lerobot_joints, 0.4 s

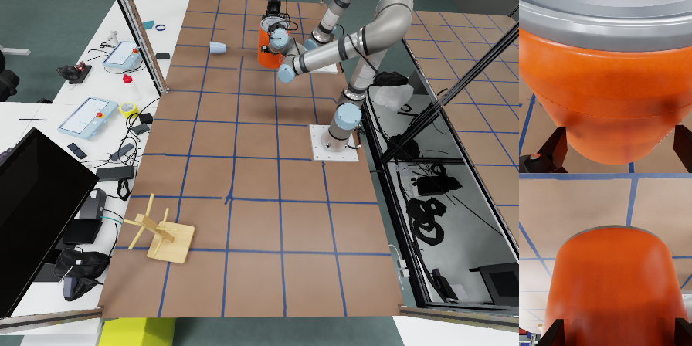R joints 55 -107 125 -75 -52 43, 354 -255 237, 0 74 -67, -100 0 0, 89. L joints -111 -91 -124 -33 47 59, 354 -98 234, 0 -74 -67, -100 -1 1, 89. Camera 464 1126 1010, -4 -48 -88, -100 -1 5
{"right_j1.pos": 54.6, "right_j2.pos": -106.8, "right_j3.pos": 124.6, "right_j4.pos": -75.2, "right_j5.pos": -51.9, "right_j6.pos": 42.9, "right_grip.pos": 100, "left_j1.pos": -110.7, "left_j2.pos": -91.5, "left_j3.pos": -124.3, "left_j4.pos": -32.6, "left_j5.pos": 46.6, "left_j6.pos": 59.1, "left_grip.pos": 100}

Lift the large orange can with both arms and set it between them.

{"right_j1.pos": 59.7, "right_j2.pos": -108.0, "right_j3.pos": 126.3, "right_j4.pos": -78.8, "right_j5.pos": -49.3, "right_j6.pos": 48.3, "right_grip.pos": 99, "left_j1.pos": -106.1, "left_j2.pos": -87.6, "left_j3.pos": -126.8, "left_j4.pos": -37.9, "left_j5.pos": 44.8, "left_j6.pos": 65.2, "left_grip.pos": 100}
